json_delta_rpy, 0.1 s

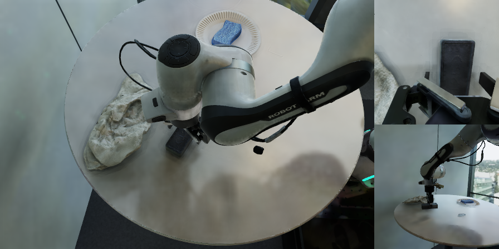R 586 37 19, -2 -3 -100, -90 44 1, 88. Camera 557 347 697, 4 -45 -89, -100 -8 0

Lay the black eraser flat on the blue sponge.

{"arm": {"rotation": {"roll": -0.1, "pitch": -0.2, "yaw": 0.0}}}
